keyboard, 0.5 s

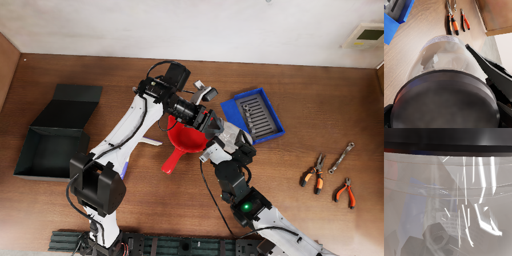R 130 710 254, 11 31 95, 58 -79 19, 80. L 69 666 278, 80 55 -23, 41 -79 -47, 76. Camera 901, 1 92 38, 100 -1 0

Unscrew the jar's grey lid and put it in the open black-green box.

R> a1 r1 s1 x42 L> k31 q21 j9 x41
